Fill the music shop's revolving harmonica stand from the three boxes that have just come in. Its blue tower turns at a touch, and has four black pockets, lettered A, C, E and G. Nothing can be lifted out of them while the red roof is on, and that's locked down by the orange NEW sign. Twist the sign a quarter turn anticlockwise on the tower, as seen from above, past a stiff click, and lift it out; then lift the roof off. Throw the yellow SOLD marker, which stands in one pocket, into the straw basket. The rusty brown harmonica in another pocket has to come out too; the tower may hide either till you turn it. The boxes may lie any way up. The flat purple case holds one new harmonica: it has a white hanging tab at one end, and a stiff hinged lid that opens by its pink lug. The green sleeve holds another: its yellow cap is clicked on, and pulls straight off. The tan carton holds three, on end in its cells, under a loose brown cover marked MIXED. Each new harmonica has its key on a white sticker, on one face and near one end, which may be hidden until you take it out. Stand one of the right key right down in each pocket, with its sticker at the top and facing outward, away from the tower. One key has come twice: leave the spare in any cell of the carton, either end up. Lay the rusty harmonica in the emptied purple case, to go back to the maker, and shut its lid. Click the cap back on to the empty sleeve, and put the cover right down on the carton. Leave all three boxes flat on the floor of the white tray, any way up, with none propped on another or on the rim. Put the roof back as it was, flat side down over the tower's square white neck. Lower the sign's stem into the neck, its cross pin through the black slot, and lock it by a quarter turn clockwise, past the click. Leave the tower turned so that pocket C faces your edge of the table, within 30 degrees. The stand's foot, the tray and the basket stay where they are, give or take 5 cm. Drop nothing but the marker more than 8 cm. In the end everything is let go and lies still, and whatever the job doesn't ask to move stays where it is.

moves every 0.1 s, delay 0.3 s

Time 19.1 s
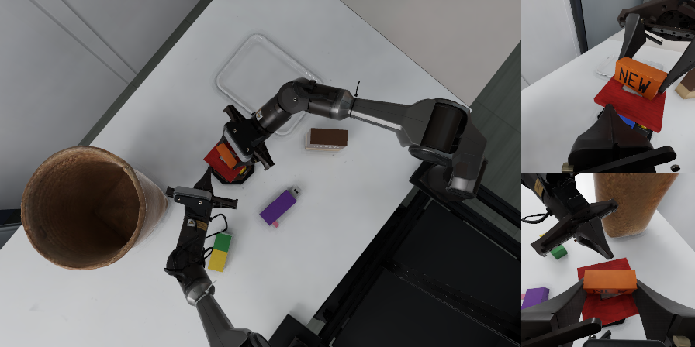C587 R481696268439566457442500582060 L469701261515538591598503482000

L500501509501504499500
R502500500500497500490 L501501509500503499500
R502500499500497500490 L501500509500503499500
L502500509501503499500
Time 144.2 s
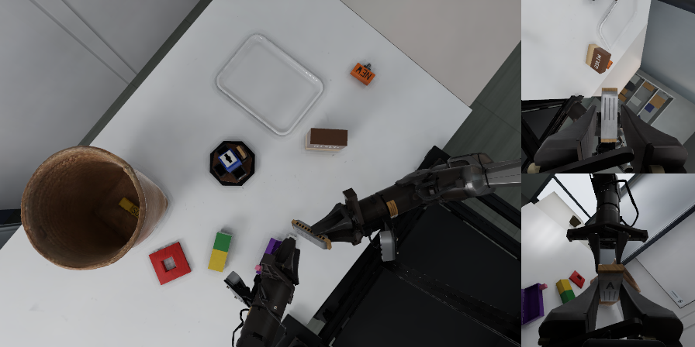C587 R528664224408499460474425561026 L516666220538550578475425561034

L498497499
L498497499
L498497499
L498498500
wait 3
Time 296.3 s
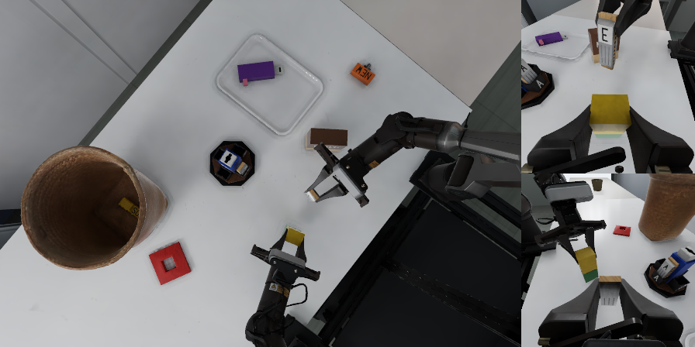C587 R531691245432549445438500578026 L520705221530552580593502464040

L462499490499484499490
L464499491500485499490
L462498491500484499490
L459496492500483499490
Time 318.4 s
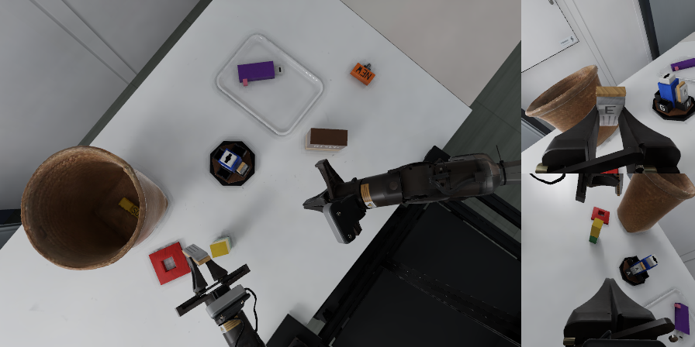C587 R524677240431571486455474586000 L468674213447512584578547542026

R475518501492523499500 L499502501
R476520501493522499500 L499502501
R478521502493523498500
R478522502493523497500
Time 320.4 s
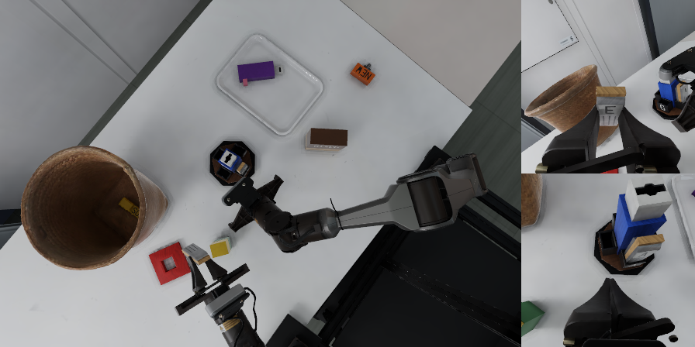C587 R489716249461585536570501572000 L467674213448512584578547542026

R497512505
R496512505
R495510504
R494510504
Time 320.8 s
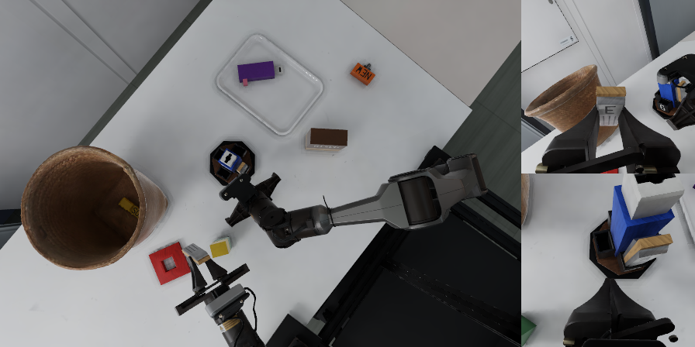C587 R489719251463585537572501569000 L467674213448512584578547542026

R494509504
R495508503
R496505501
R497503500
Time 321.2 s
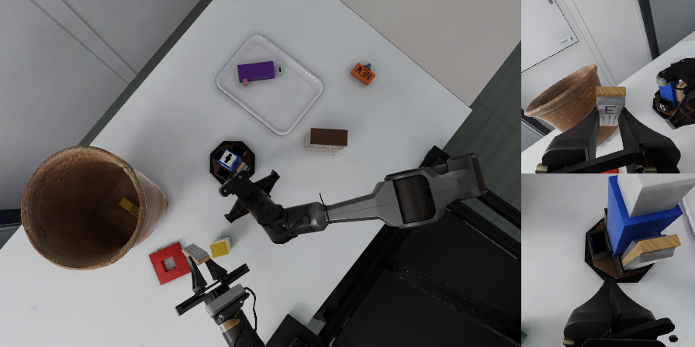C587 R488722253464586537573500569000 L467674213448512584578547542026

R497503499
R497503499
R497503499
R497502499
R497503499
R498502500
R498501500
hold
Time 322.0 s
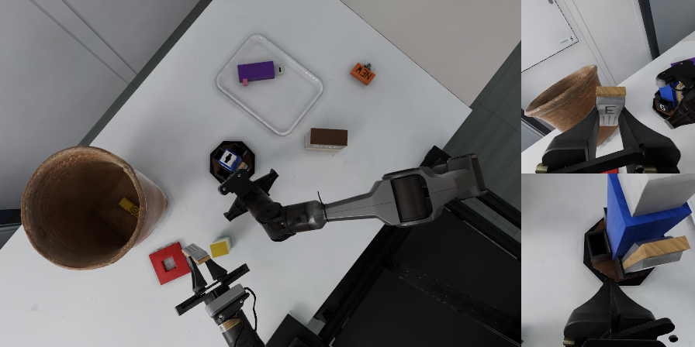C587 R487723254464586537573501569000 L467674213448512584578547542026

hold
hold
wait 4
R504501504500499500500
R507501508500497500500
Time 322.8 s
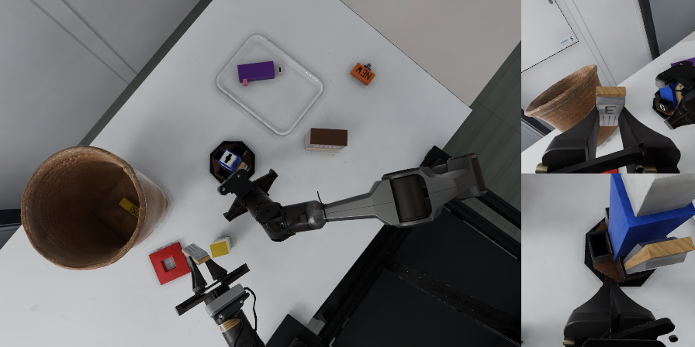C587 R487724254464585537572501569000 L467674213448512584578547542026

R511501511500493500500
R512497511500490500500
R511495511501487501500
R510495511501486501500
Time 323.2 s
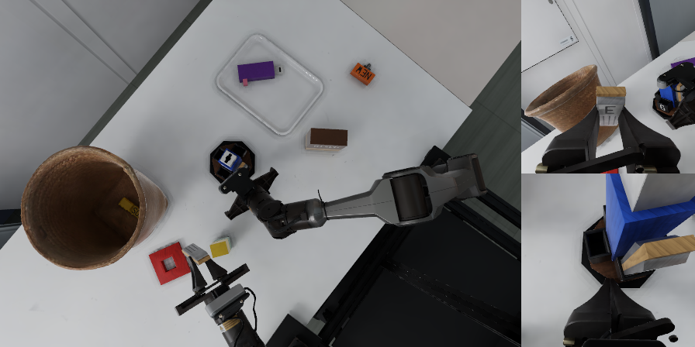C587 R488725255463586536571501570000 L467674213448512584578547542026

R509495513501486500500
R508495514501486500500
R507495514501486500500
R507496514501486501500
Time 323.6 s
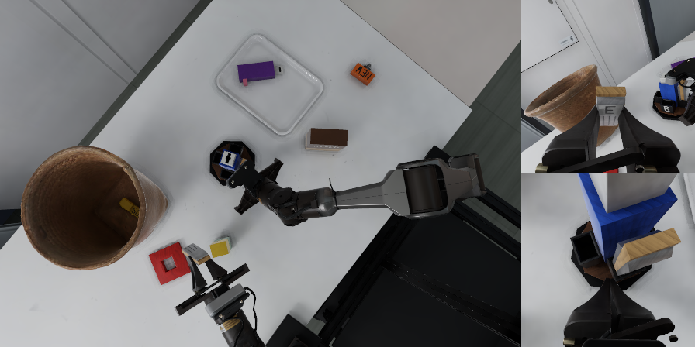C587 R491725259458585531562502579000 L467674213448512584578547542026

R505496514501486501500
R503496514500486501500
R501495514500486501500
R500495513500486501500
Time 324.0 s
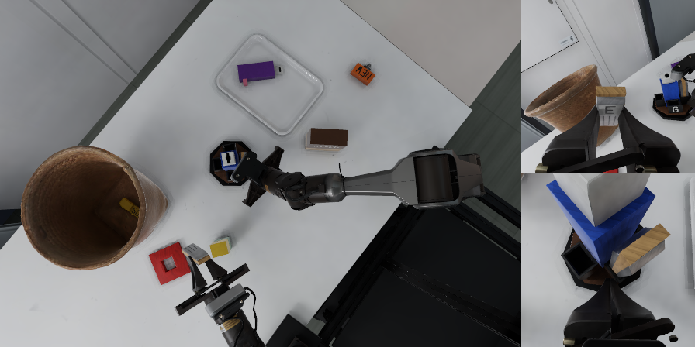C587 R493725264454585525549501587000 L467674213448512584578547542026

R498495513500486501500
R497494512500486501500
R496494512501486501500
R494494511500486501500
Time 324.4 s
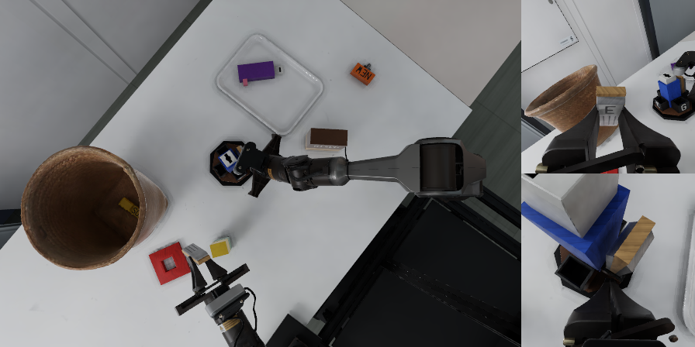C587 R493725269451585518535501594000 L467674213448512584578547542026

R492494511500487502500
R489494510500487502500
R488496510500487502500
R488497509500487501500
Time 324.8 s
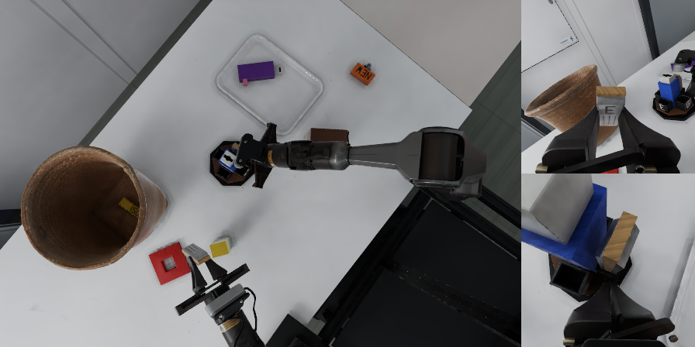C587 R492725273449586510520501598000 L467674213448512584578547542026

R492497504500491501500
R496498500500495501500
R506492499
R514486501
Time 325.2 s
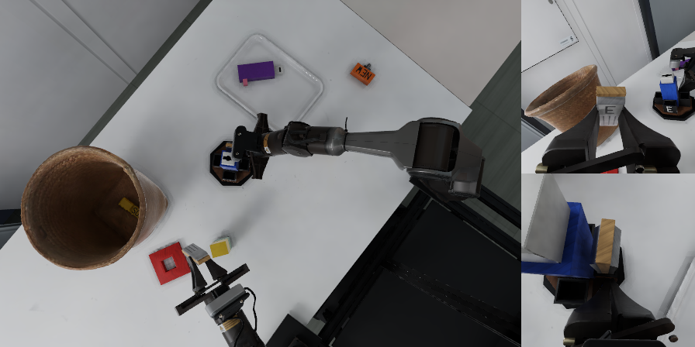C587 R488724277447585503507501600000 L467674213448512584578547542026

R520477504
R522470506
R516477503
R509487500
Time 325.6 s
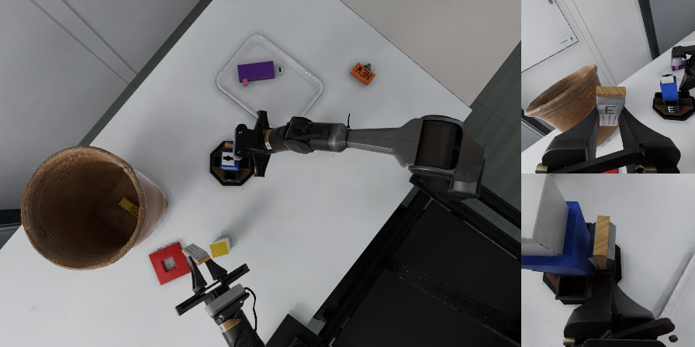C587 R490722278447585502504501600000 L467674213448512584578547542026

R505495497
R505498496
R504498496
R504498496
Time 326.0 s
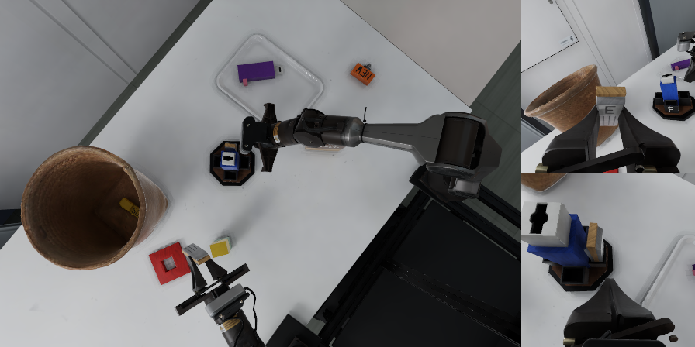C587 R493715280446584502504500600000 L467674213448512584578547542026

R503497496
R503497496
R503497497
R503497496
R503497496
R503497496
R503497496
R503497497 L504507512498503497490
R503497497 L509514525495506495490
R502498498 L513519535493509492490
R501499498 L510517527494507493490
L510518526494506492490
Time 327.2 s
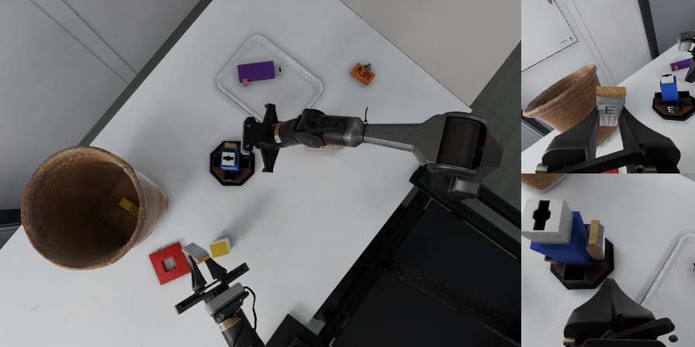C587 R494715280446584501504501600000 L468676216450514586579547539026

L513520530493507492490
L515523536492509491490
R501499499 L512519527493507493490
L513519527493507493490
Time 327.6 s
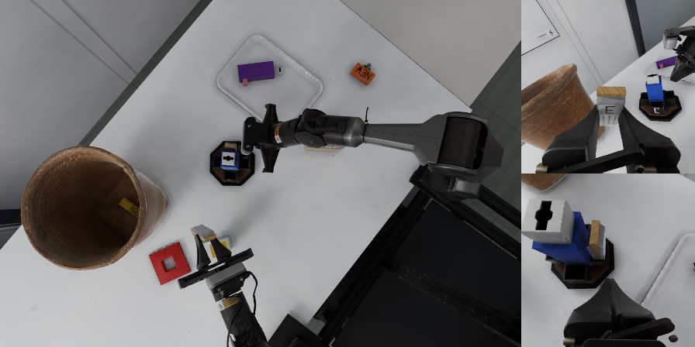C587 R494715280446584501504501600000 L470680225458521588585544530026

L514520530492508493490
L516522535491509492490
L513518526493507493490
L513518526493507493490
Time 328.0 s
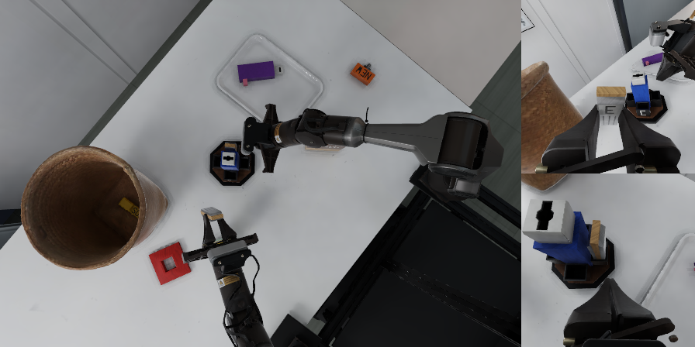C587 R494715280446584501504501600000 L474686235467530589590539520026

L513518527493507493490
L514518528493508493490
L513517525493507494490
L509512516495504496490
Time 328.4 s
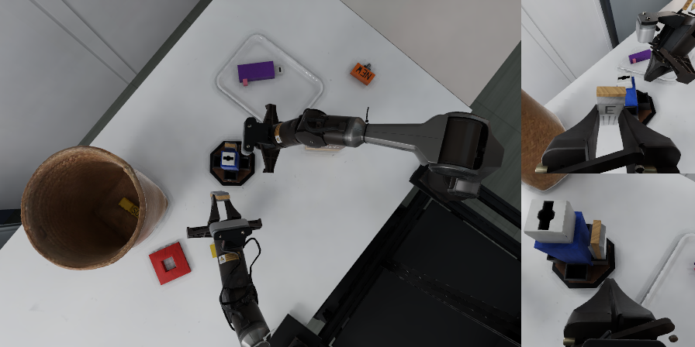C587 R494715279446584501504501600000 L477692245478539590594533509026

L507512511496502497490
L505513508497502497490
L504513507497502498490
L504511506497501498490
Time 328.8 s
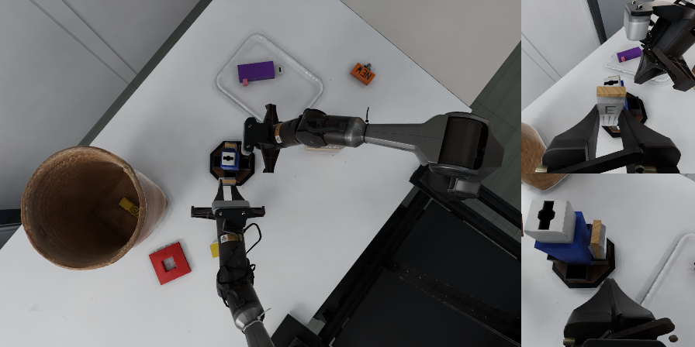C587 R495715279446584501503501600000 L481696253487545589596528500026

L505508506
L505507506498501498490
L504508506
L503508505498501499490
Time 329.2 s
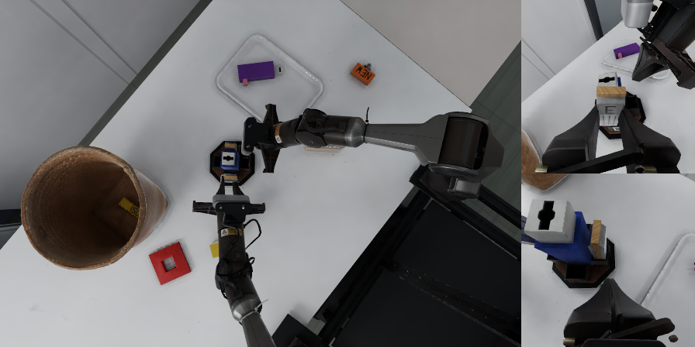C587 R495715279446584501503501600000 L481700255490547588597526497026

L503506504
L503503502
L503501501
L503500501
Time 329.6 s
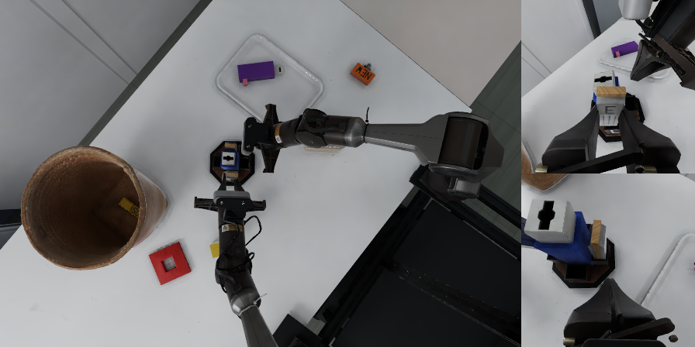C587 R495715279446584501503501600000 L482703257491548587597525496026

L503500501
L503500501
L503500501
L503500501
L502501500
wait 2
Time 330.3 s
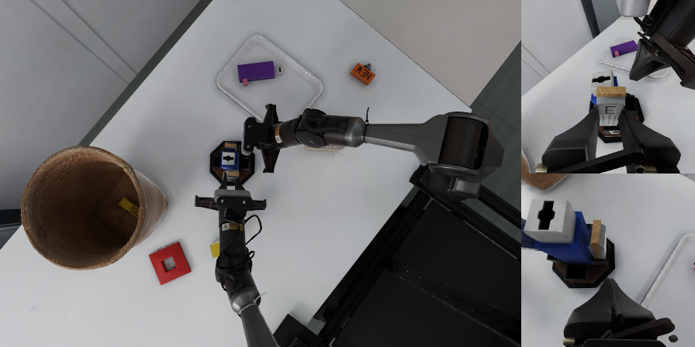C587 R495715279446584501504501600000 L482703257492548587597525495026

L500505500500500499490
L500509500
L500510500500500498490
L500508500
L500507500
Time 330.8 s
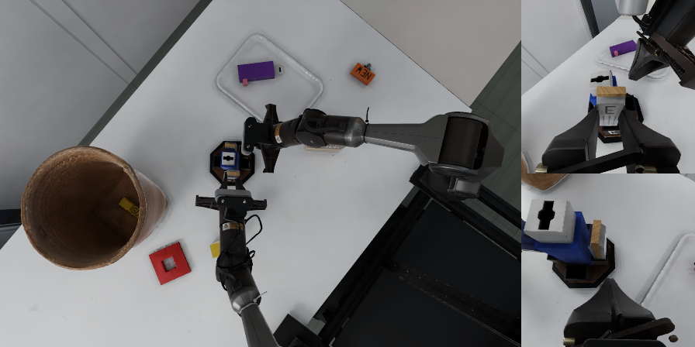C587 R495715279446584501504501600000 L482704257492549587597524495026

L500507500
L501505499
L501503499
L502501498
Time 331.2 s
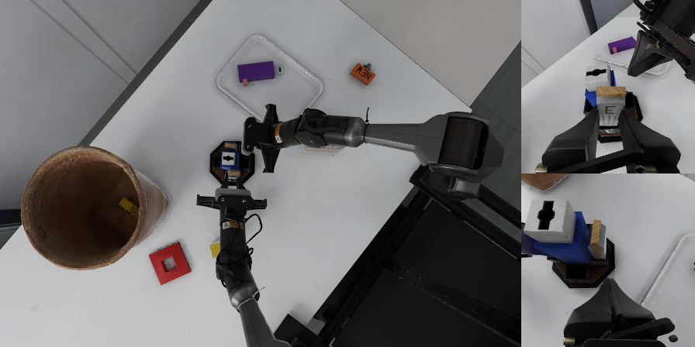C587 R495715279446584501504501600000 L483707257493549587597523494026

L504501498
L504502497
L503503497500500497490
L502504497500501495490
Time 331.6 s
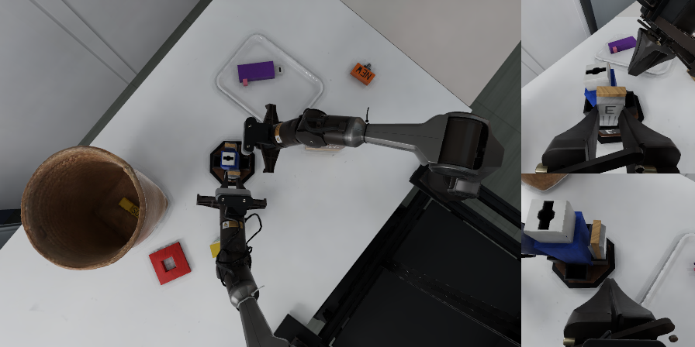C587 R495715279446584501504501600000 L482708258493549587597523495026

L501504497500501493490
L499506498500501492490
L497507499499500491490
L496508499499500490490
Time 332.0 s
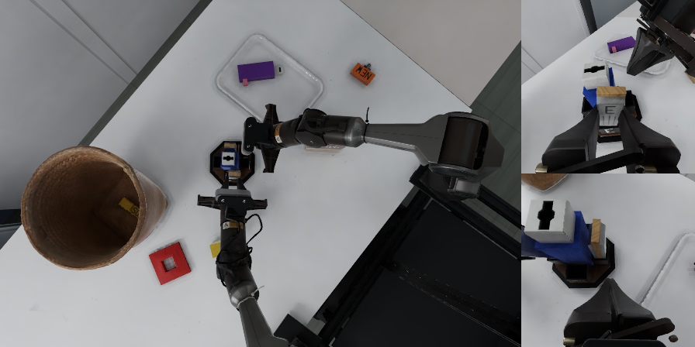C587 R495715279446584501504501600000 L483708257495549587598521494026

L496510500499500489490
L497511500498500489490
L497511499498500490490
L498508499498500493490
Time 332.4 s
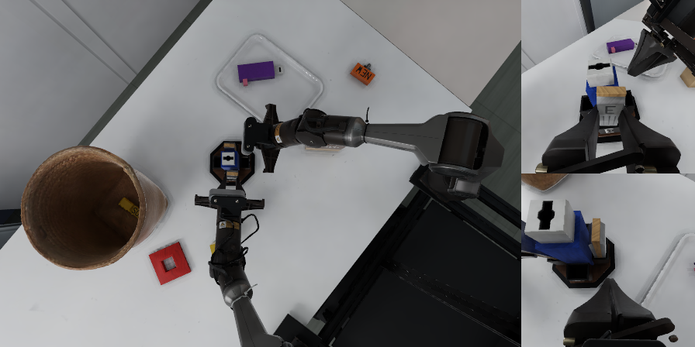C587 R495715279446584501504501600000 L482709258499549587599511494026

L500505499499501496490
L500502498
L500501498
hold
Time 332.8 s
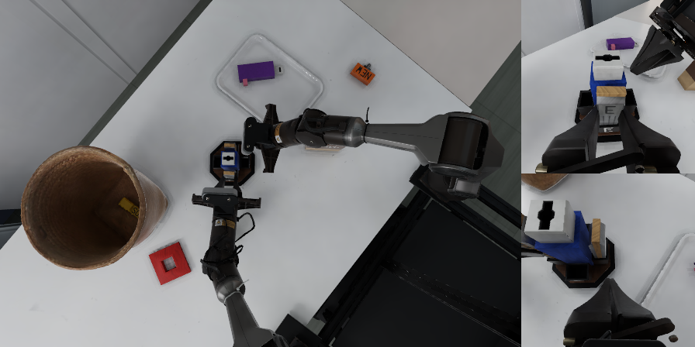C587 R495715279446584501504501600000 L481712258504550586600502495026

hold
L500501498
hold
hold
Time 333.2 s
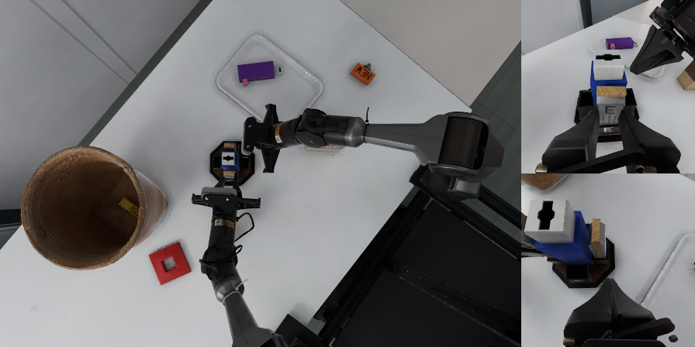C587 R495715279446584501504501600000 L481712258504550586600501494026

hold
hold
hold
hold
L500504500
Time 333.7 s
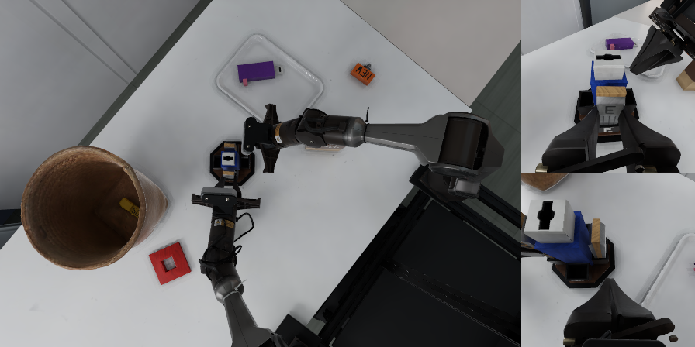C587 R495715279446584501504501600000 L481712258505550587600501494026

L500507500
L500509501
L500512501
L500510501
L500506501
L501503501500499500517
L501503501500499500517
